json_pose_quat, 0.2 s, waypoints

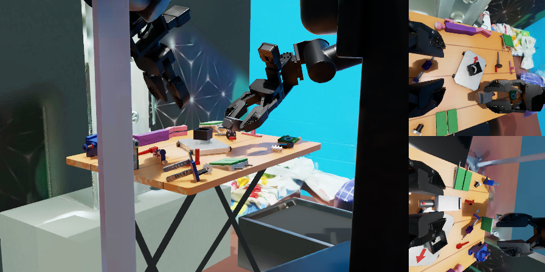R 307 -14 77, -9 85 -52, 97 20 16, 30. L 355 153 146, 28 -54 -80, -96 -20 -19, 43. Camera -696 858 311, 78 -60 -20, -61 -79 0
{"right": {"position": [0.307, -0.014, 0.077], "rotation": [0.332, -0.520, -0.701, -0.358], "gripper": 0.030}, "left": {"position": [0.355, 0.153, 0.146], "rotation": [0.120, 0.717, -0.620, 0.296], "gripper": 0.043}}

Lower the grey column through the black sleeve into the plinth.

{"right": {"position": [0.322, 0.015, 0.104], "rotation": [0.341, -0.512, -0.623, -0.483], "gripper": 0.000}, "left": {"position": [0.351, 0.136, 0.183], "rotation": [0.092, 0.620, -0.735, 0.260]}}
